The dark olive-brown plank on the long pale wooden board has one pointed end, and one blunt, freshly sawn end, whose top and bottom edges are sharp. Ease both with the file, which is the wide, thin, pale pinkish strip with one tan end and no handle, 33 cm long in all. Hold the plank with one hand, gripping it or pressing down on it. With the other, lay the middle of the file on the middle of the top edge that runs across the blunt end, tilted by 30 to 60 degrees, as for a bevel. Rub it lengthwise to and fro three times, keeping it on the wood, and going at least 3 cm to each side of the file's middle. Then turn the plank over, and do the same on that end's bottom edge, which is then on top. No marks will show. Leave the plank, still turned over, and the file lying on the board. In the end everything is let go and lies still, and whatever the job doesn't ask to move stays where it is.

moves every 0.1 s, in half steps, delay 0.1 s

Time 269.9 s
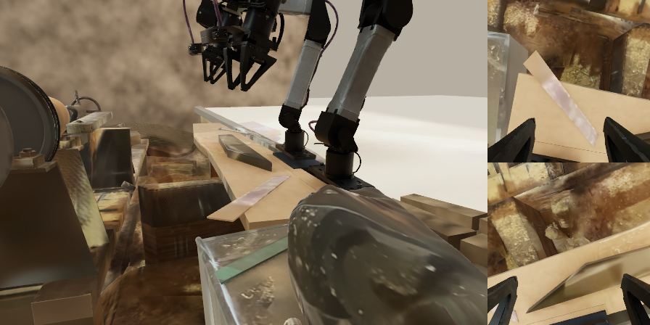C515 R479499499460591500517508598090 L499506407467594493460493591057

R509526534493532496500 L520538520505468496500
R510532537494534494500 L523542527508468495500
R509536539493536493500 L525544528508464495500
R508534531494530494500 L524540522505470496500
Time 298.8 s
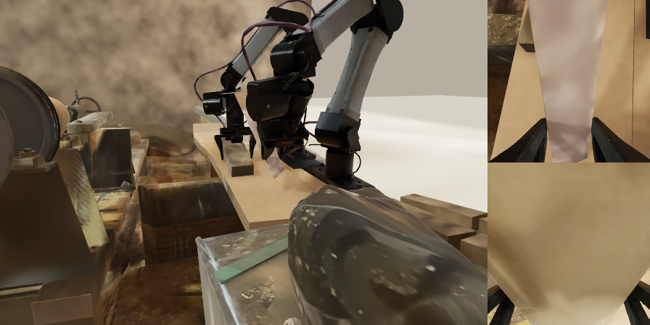C515 R492556492506598479600495507089 L513546429484582554596500528037

R501508498
R503506499
R501506498
hold
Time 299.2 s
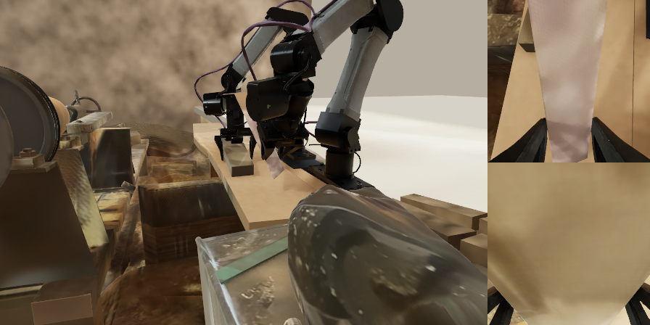C515 R492557492506598479600496507089 L513546429484582554596500528037

hold
hold
hold
hold
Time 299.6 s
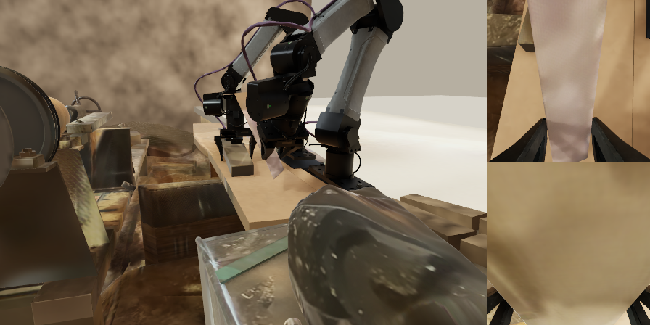C515 R492557491505598480600496507089 L513546429484582554596500528037

R502500501499500497460
R502500501499500497460
R502498501500500500460
R500498500500500500460
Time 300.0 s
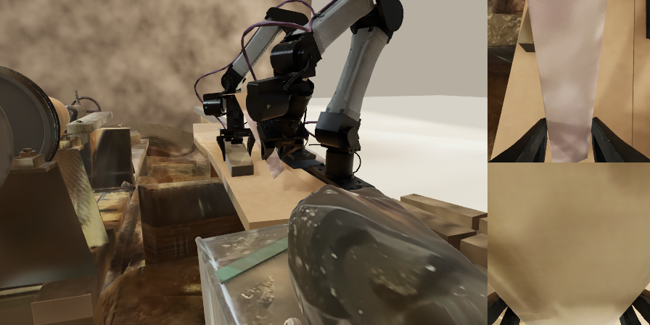C515 R492557491505598480600496507074 L513546429484582554596500528037

R500498500500500500460
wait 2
R507486504495496497490
R513474509490494494490
R518458528485490493490
R517444544483488494490
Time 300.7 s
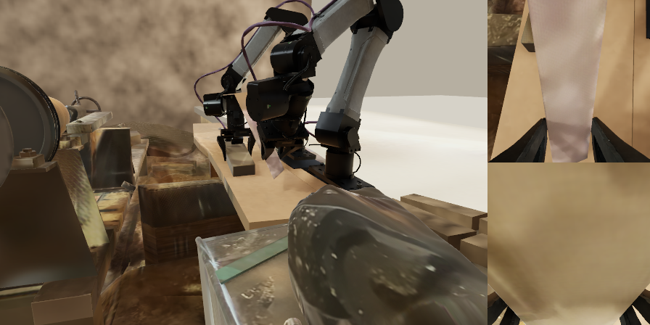C515 R493557493507597478599494509074 L513546429484582554596500528037

R511430557479490496490
R506422561478492498490
R506418561475492498490
R510416559474492500490
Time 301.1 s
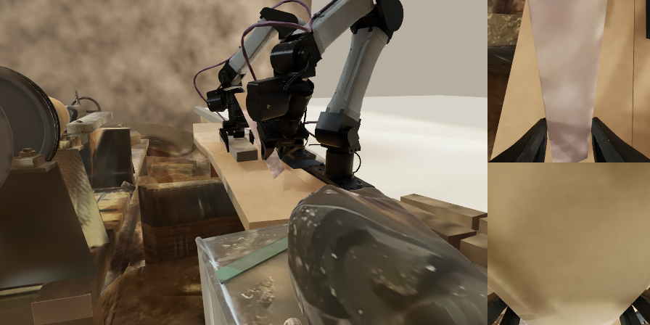C515 R494551504511595472599491509075 L513546429484582554596500528037

R512430534478492500490
R513432532478494500490 L492500521502496501490
R515430533478496498490 L485502538503492499490
R510428540478498498490 L482502548503488499490
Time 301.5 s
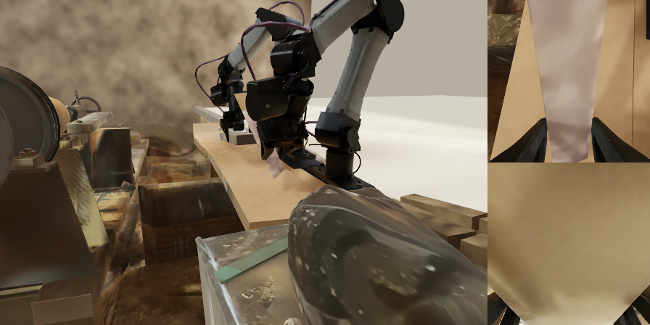C515 R494544514511593466599492510075 L513546431484583554596500527037

R505440537485502502490 L478508545504488500490
R504450519489502502490 L476514537503490502490
R507454504490502501490 L476518530504492505490
R507456497491502499490 L474512522503494507490
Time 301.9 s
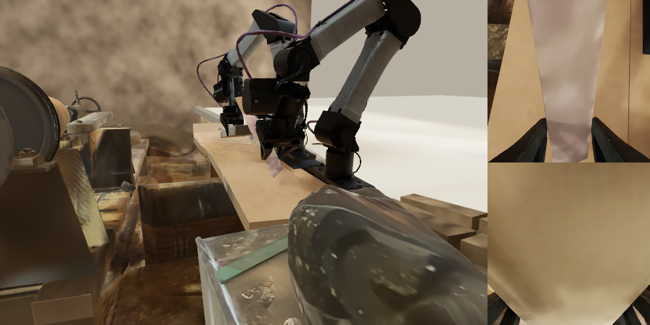C515 R493541523509592463599493509075 L513548438487583554596498527037

R506460494491502499490 L474510514502494508490
R507462493491502499490 L476508508501496510490
R507462493491502499490 L480512506502498508490
R508462491491502499490 L481512504502498508490
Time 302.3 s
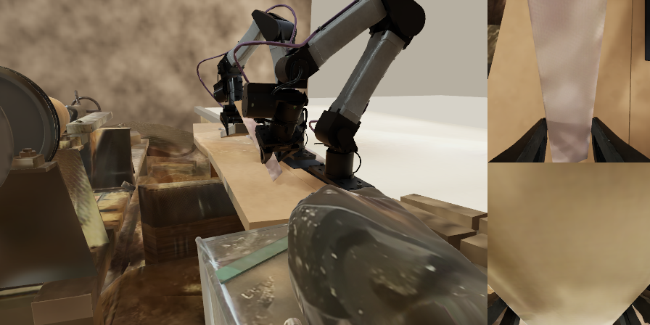C515 R493540523510592462599493509074 L513551441487583554596497528037

R506462490491502499490 L480512506502500508490
R508466488493502500490 L481512507502502508490
R506472487493504500490 L481508504502500508490
R507480485494502498490 L482502503502500508490
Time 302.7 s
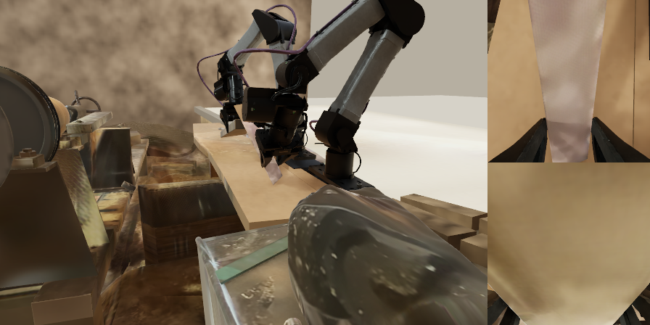C515 R493538524510592461599494509074 L513554442487583554596497528037

R507482485 L482502503502500508490
R507486485 L483500501500500507490
R507486485 L486500500500500507490
R506488487 L486502500
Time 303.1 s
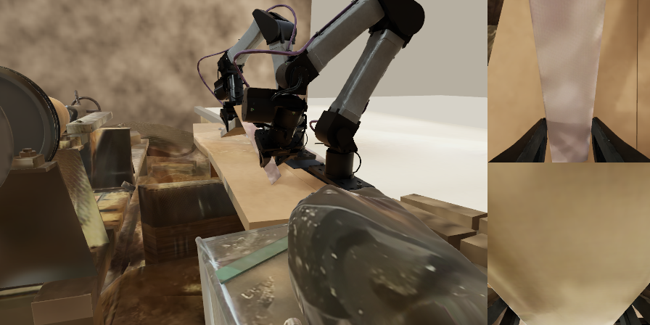C515 R493537524509591460599494509074 L512554442486582555596498528037

R506490487 L490502501
R505492489 L494502498
R504496490 L498504496
R504498493 L499504497
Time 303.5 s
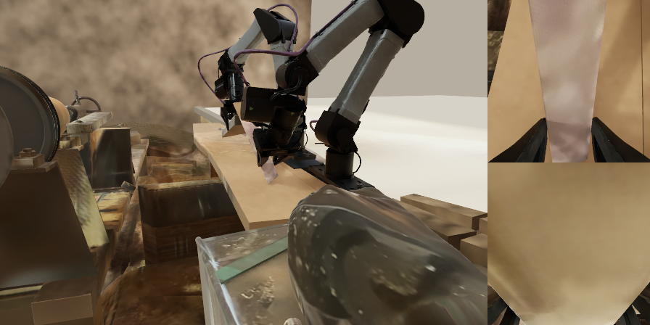C515 R494536523509591460599494508074 L511553443484581556596500527037

R504498493 L500504496
R504498493 L500504496
R504498493 L500504496497500498515
R503498495 L500504496497500498514
R504498493 L500504496497500498513
R502500497 L500502496
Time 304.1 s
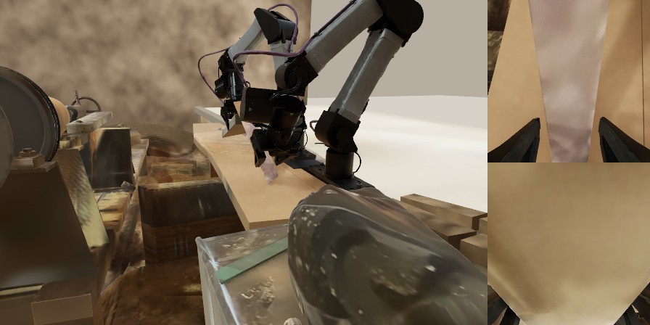C515 R494536523509591459599493508074 L511554443484581556596500527049

hold
R500504500
R498504499 L496504500496496500500
R498504499 L490508501492492497500
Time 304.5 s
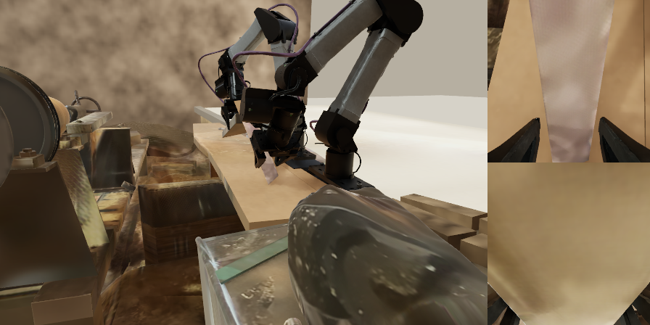C515 R494535523510591459599493508074 L511554442485582555596500527049

R498504499 L493508503494496498500
R499504502 L498506506496498500500
R500504500 L501504503
L501502503
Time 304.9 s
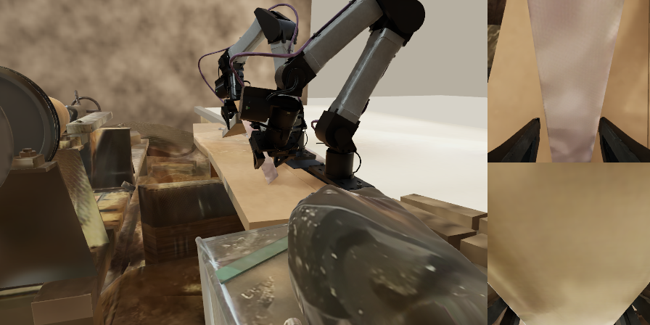C515 R494535523510591459599493508074 L510555443485584553596499528049

R498504499
hold
L500500500501500503460
L500500500501500503460
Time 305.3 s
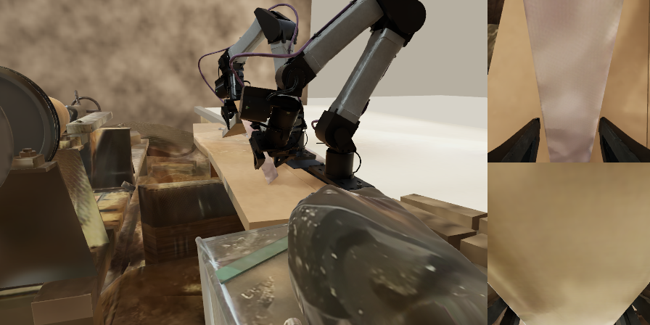C515 R494535523510591459599493508074 L510555443485584552596499528043

L500500500502500501464
L500500500500500500464
L502500501500502500464
hold
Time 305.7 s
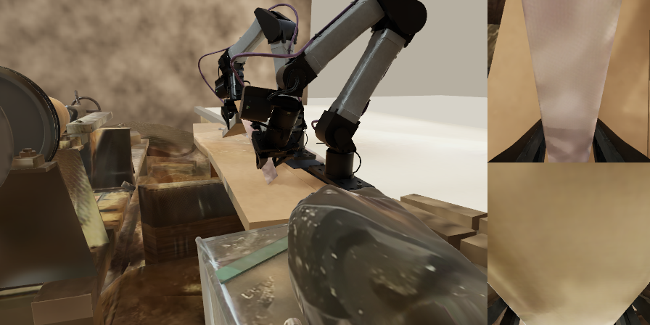C515 R494535523510591459599493508074 L510555443485584552596500529037

hold
L506490502500500496490
L515480502503500492490
L505464510502496494490
L493448519502494497490
L472434537503494502490
L460428551506492506490
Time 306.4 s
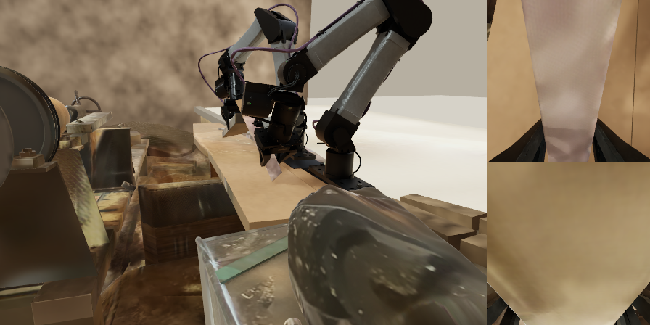C515 R494535523509591459599493508074 L513553445488585551596497528037

L459434557507492507490
L462442552509492508490
L460450543509492508490
L459452535508492510490
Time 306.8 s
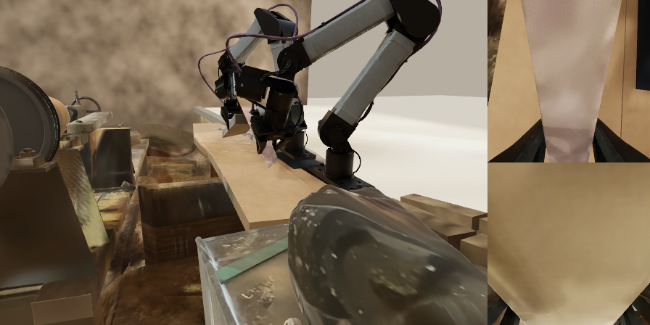C515 R494536523509591458599494508074 L511547452490585551596495527037

L459458535509494513490
L460464534509496513490
L461470532507496514490
L462470530507496514490
